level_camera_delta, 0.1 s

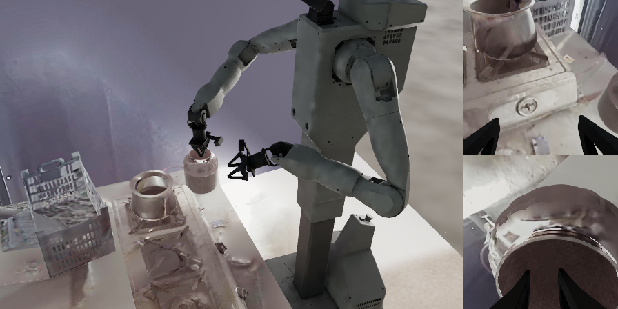R -133 1211 1782, 8 99 11, -36 13 -93, 25. L -5 1107 1508, -91 42 2, 3 0 100, 69. Base. Head 0 54. Camera 1393, 0 56 83, 100 0 0

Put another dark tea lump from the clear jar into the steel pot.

R500506500502499502499 L500500500500500500499 B500500500 E500500
